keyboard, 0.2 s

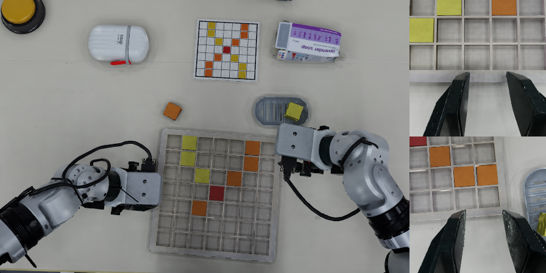R 122 812 122, -55 83 9, 16 0 99, 34. L -107 838 53, 58 82 -6, -9 -1 -100, 34. Camera 864, -2 98 18, 100 2 0

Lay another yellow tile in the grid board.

R> d10 w46 k1 e6 l4 x1 L> f1 x1
